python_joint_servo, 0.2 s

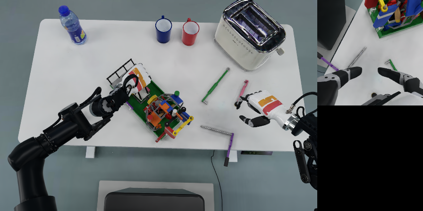R joints 25 -57 71 88 -92 35 18, 411 -274 224, -3 54 -84, 90 38 22, 23, tips -8 109 204, -9 156 207, -16 119 145, -37 123 145, -55 128 144. L joints -72 20 -9 -69 129 -18 2, 538 86 135, 28 20 -94, 69 -72 5, 41, tips -16 113 185, -12 182 187, 1 134 131, 21 141 129, 39 150 128. Camera 182 -12 1023, 29 1 -96, 4 -100 0
right.servo_j([0.429, -1.001, 1.237, 1.533, -1.614, 0.615, 0.316])
right.gripper.move(0.023)
right.move_thumb(-0.008, 0.109, 0.204)
right.move_index(-0.009, 0.156, 0.207)
right.move_middle(-0.016, 0.119, 0.145)
right.move_ring(-0.037, 0.123, 0.145)
right.move_little(-0.055, 0.128, 0.144)
left.servo_j([-1.255, 0.348, -0.163, -1.210, 2.248, -0.311, 0.043])
left.gripper.move(0.041)
left.move_thumb(-0.016, 0.113, 0.185)
left.move_index(-0.012, 0.182, 0.187)
left.move_middle(0.001, 0.134, 0.131)
left.move_ring(0.021, 0.141, 0.129)
left.move_little(0.039, 0.150, 0.128)

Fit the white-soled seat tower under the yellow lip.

right.gripper.move(0.028)
left.servo_j([-1.242, 0.334, -0.157, -1.197, 2.253, -0.300, 0.049])
left.gripper.move(0.000)
